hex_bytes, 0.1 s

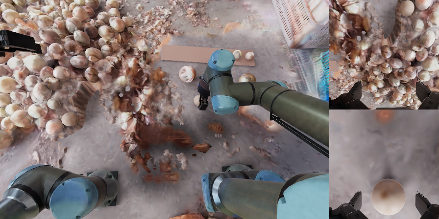R 180 695 305, 0 100 0, -8 0 -100, 87. L -361 307 269, -2 86 51, -100 2 -8, 88. Camera 735, 0 94 34, 100 0 0

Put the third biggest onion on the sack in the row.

80080082080080080000D800800800800800800000
